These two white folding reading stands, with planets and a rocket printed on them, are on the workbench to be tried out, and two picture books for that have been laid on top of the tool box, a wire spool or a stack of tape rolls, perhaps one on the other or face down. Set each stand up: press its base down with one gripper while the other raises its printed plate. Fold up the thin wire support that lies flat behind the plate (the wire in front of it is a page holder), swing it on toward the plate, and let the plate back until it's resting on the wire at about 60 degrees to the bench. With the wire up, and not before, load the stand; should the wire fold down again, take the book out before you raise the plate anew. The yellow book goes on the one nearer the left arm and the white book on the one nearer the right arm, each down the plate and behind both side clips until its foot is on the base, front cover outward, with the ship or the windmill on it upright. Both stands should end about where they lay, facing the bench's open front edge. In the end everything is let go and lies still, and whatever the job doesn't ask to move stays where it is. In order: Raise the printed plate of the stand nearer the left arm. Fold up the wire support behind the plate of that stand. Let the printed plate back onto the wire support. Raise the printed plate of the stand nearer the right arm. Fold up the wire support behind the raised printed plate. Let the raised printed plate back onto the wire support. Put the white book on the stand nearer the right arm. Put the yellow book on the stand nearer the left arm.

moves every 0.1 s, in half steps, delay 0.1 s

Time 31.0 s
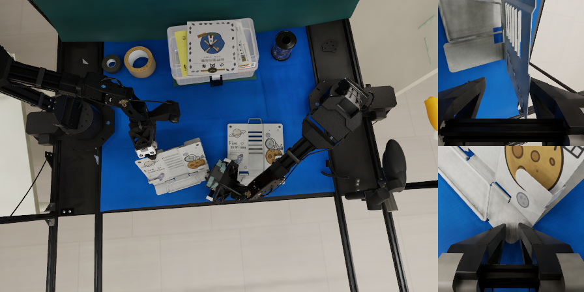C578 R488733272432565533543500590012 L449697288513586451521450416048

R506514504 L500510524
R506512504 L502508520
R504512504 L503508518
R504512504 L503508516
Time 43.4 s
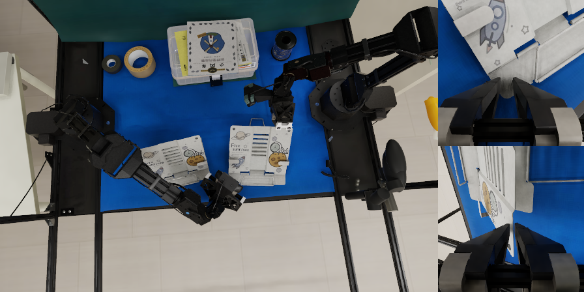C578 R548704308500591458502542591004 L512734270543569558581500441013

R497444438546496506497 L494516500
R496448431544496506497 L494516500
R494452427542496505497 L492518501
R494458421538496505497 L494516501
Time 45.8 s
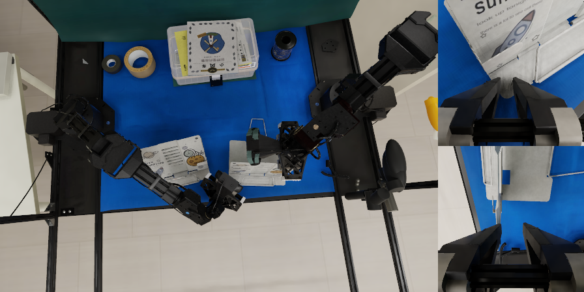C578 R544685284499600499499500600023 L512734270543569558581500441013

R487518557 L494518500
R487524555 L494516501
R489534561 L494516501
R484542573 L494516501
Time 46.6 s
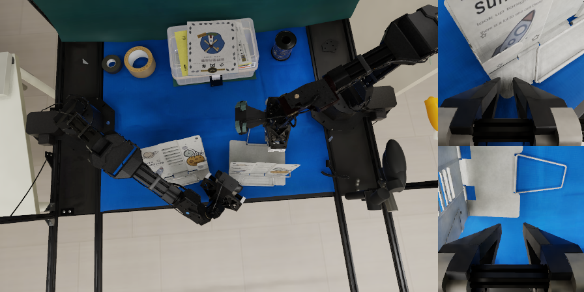C578 R539695302498600497499503600023 L512734270543569558581500441013

R490540553 L494516501
R492548548 L494516500
R492560550 L494516501
R491570557498502496500 L492518501
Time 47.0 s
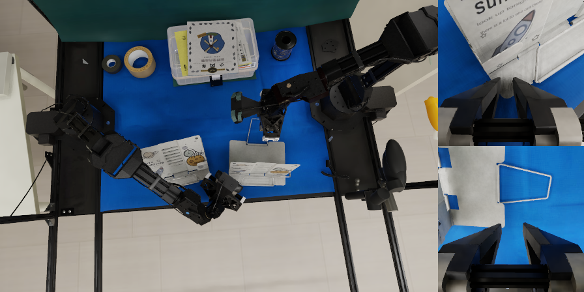C578 R536703312497600496498504600023 L512734270543569558581500441013

R496556548498504496500 L492518501
R499554540498504496500 L494514500
R499554536 L494516501
R499552534 L494516501
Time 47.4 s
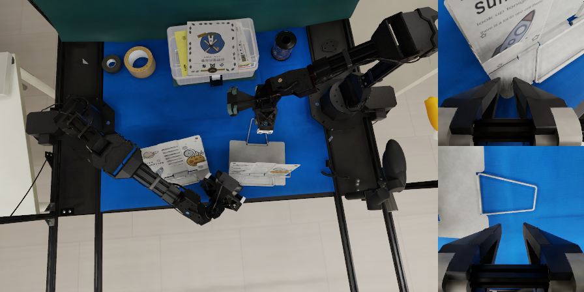C578 R534711319497600495499505600023 L512734270543569558581500441012

R499548532 L492518501
R502540526 L492518501
R504534522 L494514500
R506530519 L494514500
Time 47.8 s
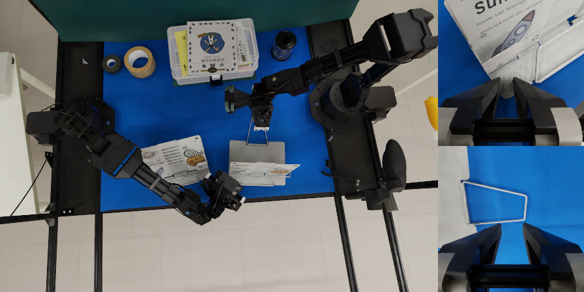C578 R532717323497600495499505600023 L512734270543569558581500441012

R507526517 L494516500
R509526515 L494516501
R509524515 L494516501
R507524517 L492518501
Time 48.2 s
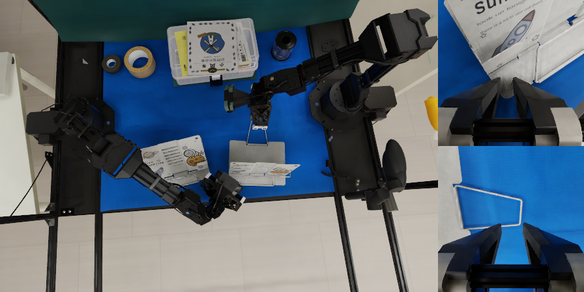C578 R532719324497600495499505600023 L512734270543569558581500441012

R507520515 L494516500
R509516511 L494516500
R511512507 L494516501
R511512507 L494518503
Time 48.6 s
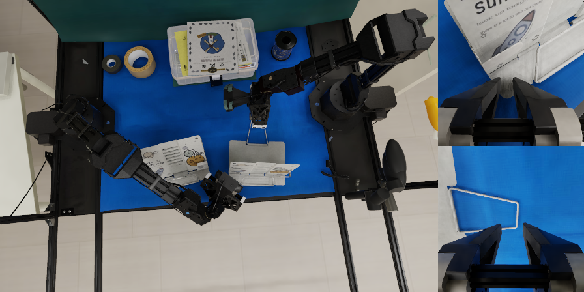C578 R532721325497600495499505600023 L512734270543569558581500441012

R509510507 L492518501
R508508505 L494516501
R506506502 L494516501
R504504500 L494516501
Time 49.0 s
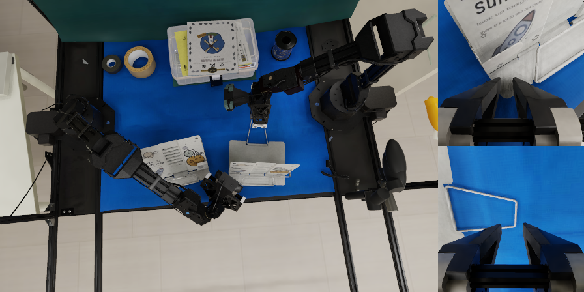C578 R533722326498600495500505600023 L512734270543569558581500441012

L494516501
L492518501
L494516498
L494516500
L492518501
L492518501
L494518500
L494516501
L492518501
R502510500 L494516501
R506522502500502500500 L494516501
R510542501502506500500 L494516500
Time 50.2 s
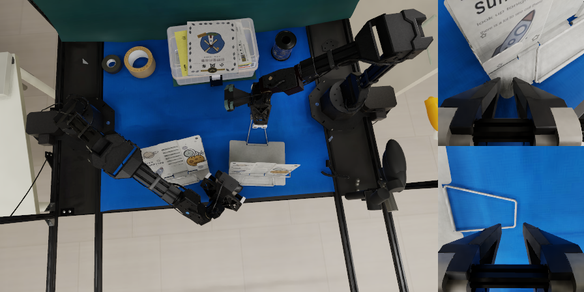C578 R533724326498600495500505600023 L512734270543569558581500441012

R516558501506508499500 L494516501
R512554499506506499495 L492518501
R510544497504502500495 L492518501
R504528494 L494516500
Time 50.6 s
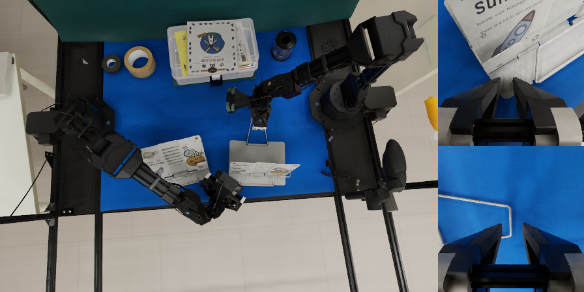C578 R535732327498600497505503600021 L512734270543569558581500441012

R505518492 L494516501
R505510492500498498486 L494516501
R504504494500498498486 L494516501
R504504494500500498495 L494516501
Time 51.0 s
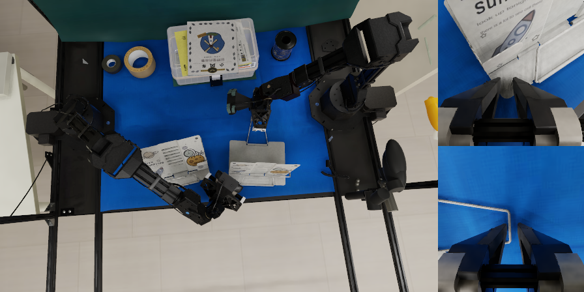C578 R535734326498600497505503600003 L512734270543569558581500441012

R504504496 L494516500
R502502496 L494516498
R502502498 L494516500
R502502498500500500496 L494518500
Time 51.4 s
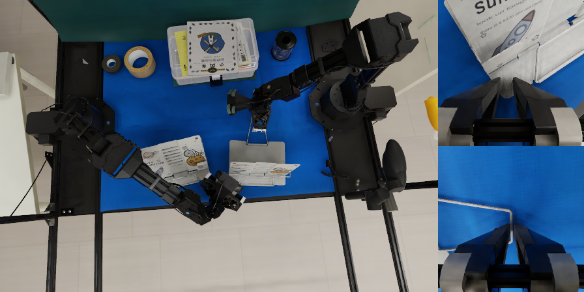C578 R535734326498600497505503600003 L512734270543569558581500441012

L494516501
R502486496494498500500 L492518501
R502470496488500501498 L494518501
R501440488476500502498 L494516500
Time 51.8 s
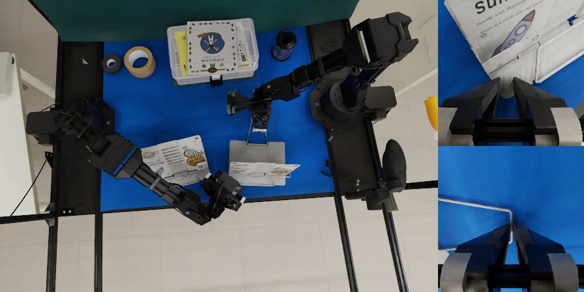C578 R536734326500600495504505600003 L512734270543569558581500441012

R495412484465500505498 L494518501
R491402467459500507497 L494516501
R488400455459500509498 L492516499
R489410437459500509498 L492516499
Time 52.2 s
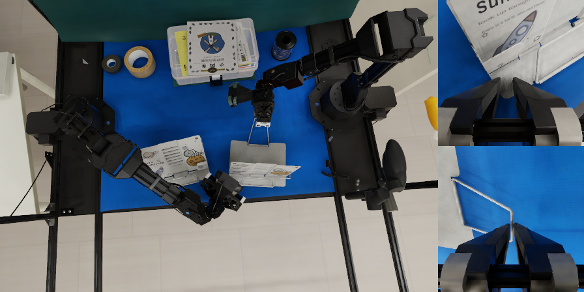C578 R537721322500597474505526596003 L512734270543569558581500441012

R486418423457500509498 L494516500
R485436412459498509498 L494516501
R485450408459498509498 L494516500
R486462425469498507498 L492518501
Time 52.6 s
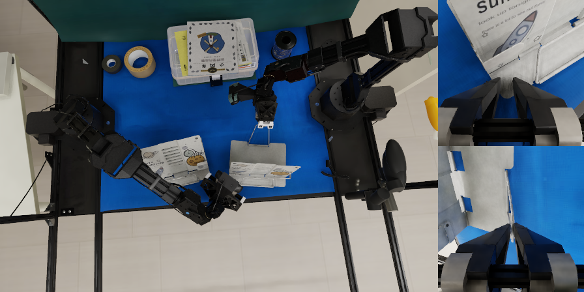C578 R536713311499589455505545589002 L512734270543569558581500441012

R486476423469498507498 L492516499
R487488415467498507498 L492518499
R490494429471500506498 L492516499
R492508431471500506498 L494514500
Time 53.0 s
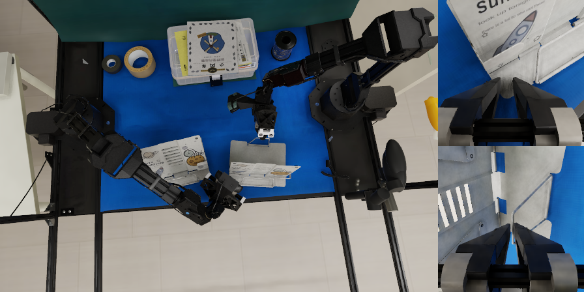C578 R535711297497579439504561579002 L512734270543569558581500441012

R494522427467500505498 L494518500
R493520439474500504499 L494518501
R496532446474500502499 L492516499
R496542446470498504499 L494516500
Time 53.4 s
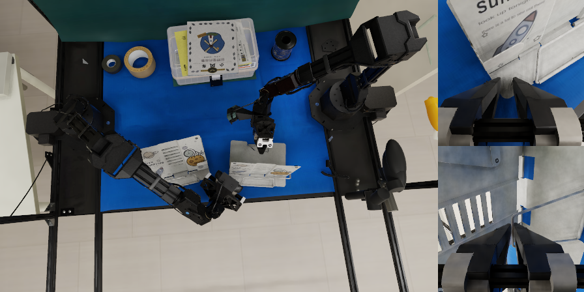C578 R534714287496569427503573569001 L512734270543569558581500441012

R497538458476500502499 L492516499
R498536474480502502499 L494518501
R500538480480500502499 L494516500
R499528490488500503500 L494516501
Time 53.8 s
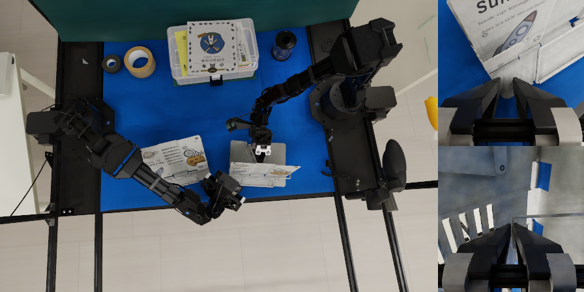C578 R534721279496555417502584555001 L512734270543569558581500441012

R500516500 L494516500
R499506508500500502528 L494516500
R499502508500500502528 L494516501
R500500506500500504519 L494516500
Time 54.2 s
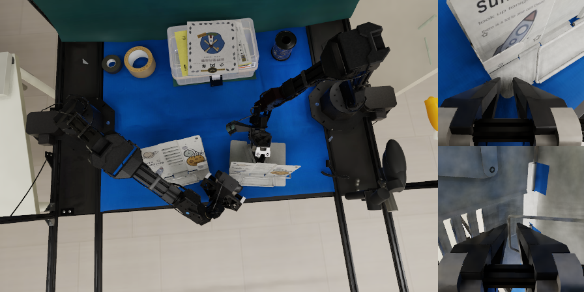C578 R534724278497554416503584554016 L512734270543569558581500441012

R496496506 L492518501
R496494504 L494516500
R496494502 L494516500
R498494500 L494516500
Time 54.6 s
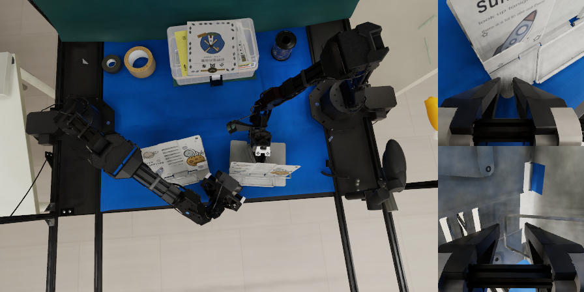C578 R534724279496554416502584554027 L512734270543569558581500441012

R500494500 L494518500
R500494502 L492516499
R499484518 L492518501
R499474536 L492516499
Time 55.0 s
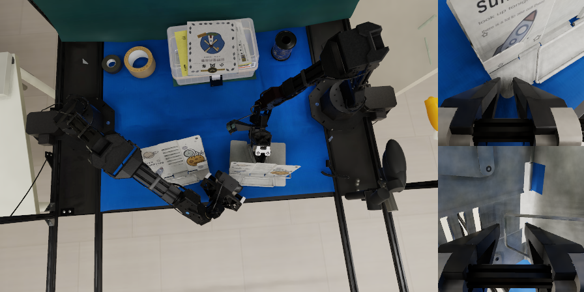C578 R534724280496554416501584554027 L512734270543569558581500441012

R503456540502502500505 L494516500
R507446537506502499505 L494516500
R518416528512500499507 L494518500
R526392524520498500505 L494518501
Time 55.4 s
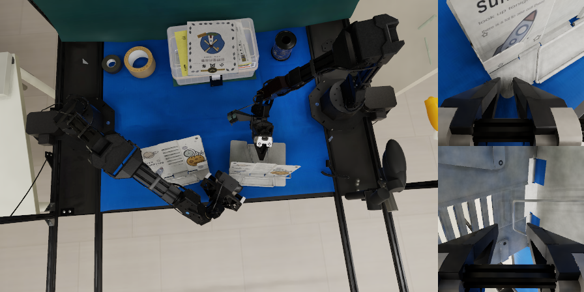C578 R535716286495556417503583555032 L512734270543569558581500441012

R529376516526498502507 L494516500
R527370508530498504505 L492516499
R528376474538498505507 L494516500
R531386446542496503505 L494516501
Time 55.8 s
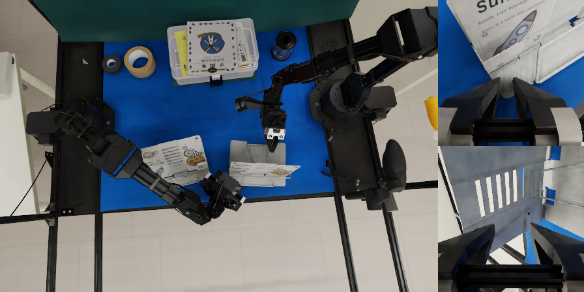C578 R541692289496570429507571570041 L512734270543569558581500441012

R522430424540494505507 L494516501
R513472419536494505505 L494516501
R501496438524498506500 L494516500
R493530467516498505500 L492518501
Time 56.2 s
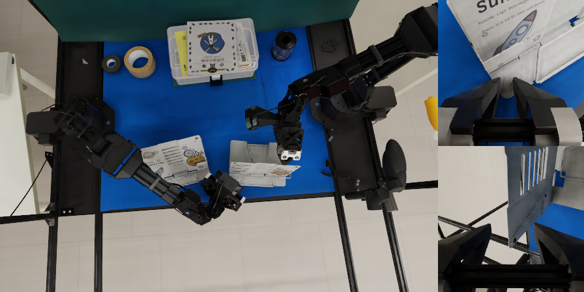C578 R546684278498583444504556583047 L512734270543569558581500441012

R487560493512500503500 L492516499
R490552499508502501500 L494516500
R494542526 L494516500
R498534550 L494516500
